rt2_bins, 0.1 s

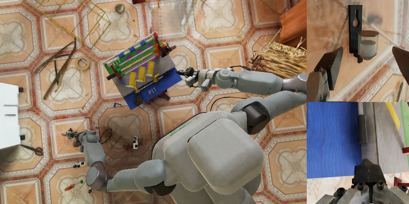R 347 -162 334, 63 48 -61, 71 -4 70, 0. L 437 674 40, 47 54 -70, 45 54 71, 61. Camera 223 91 1533, 4 -3 -100, -56 -83 0

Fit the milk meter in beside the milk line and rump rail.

0 128 128 128 128 128 128 255 129 129 127 128 128 126 102
